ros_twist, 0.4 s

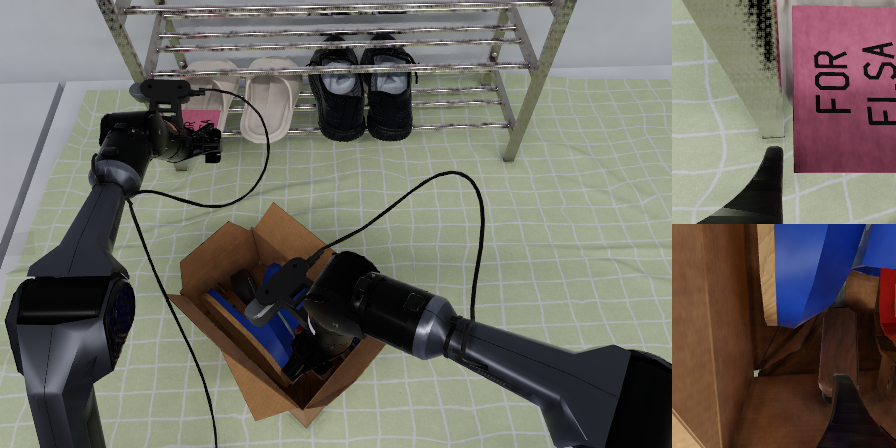R 238 60 115, 9 9 -99, 72 -70 0, 34. L 597 283 112, 59 -4 -81, -7 -100 0, 85. Camera 6 50 777, 54 -2 -84, -3 -100 0

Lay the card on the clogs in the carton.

right_twist: {linear: {x: 0.002, y: 0.002, z: 0.122}, angular: {x: 0.28, y: -0.17, z: -0.01}}
right_gripper: {position: 0.032}
left_twist: {linear: {x: 0.012, y: 0.002, z: -0.020}, angular: {x: -0.01, y: -0.01, z: 0.00}}
left_gripper: {position: 0.086}
